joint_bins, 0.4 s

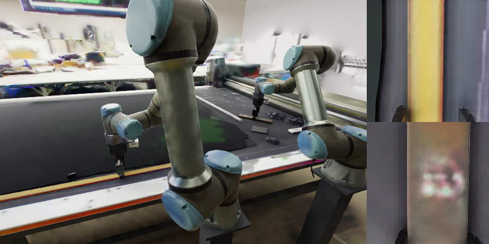R joints 72 -49 83 -125 -90 -56, 712 -393 9, 0 0 -100, -63 78 0, 53. L joints 119 -78 130 -143 -90 -61, 308 630 15, 0 0 -100, -100 -1 0, 49. Camera -398 555 553, 88 -27 -40, -29 -96 0

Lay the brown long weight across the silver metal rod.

128 128 128 128 128 128 88 128 130 129 125 128 128 142
